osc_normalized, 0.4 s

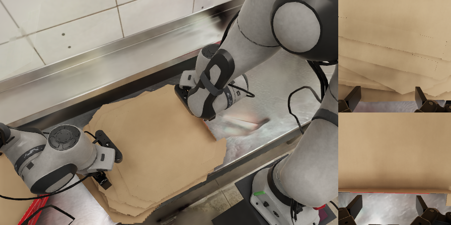R 380 -253 105, 1 1 -100, 100 6 1, 88. L 323 192 96, 1 0 -100, -97 -25 -1, 88. Camera 6 75 988, 42 -22 -88, -45 -89 0

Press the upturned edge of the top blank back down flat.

[0.002, 0.109, -0.018, 0.000, 0.000, 0.000, -1.00, 0.053, -0.281, -0.019, 0.000, 0.000, 0.000, -0.98]
